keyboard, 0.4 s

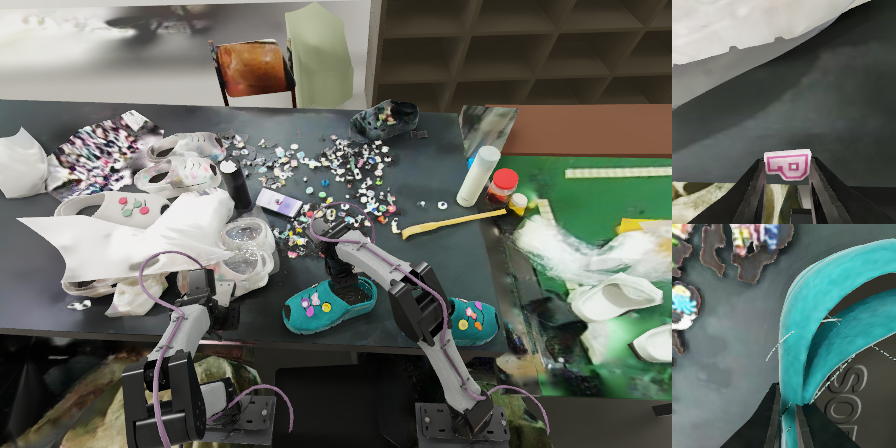R 23 941 431, 12 99 3, 28 0 -96, 6. L -295 956 325, 2 97 26, 100 -2 -1, 25. Camera 1007, 0 83 55, 100 0 0

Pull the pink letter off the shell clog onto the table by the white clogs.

R> x6 L> a4 f17 x25
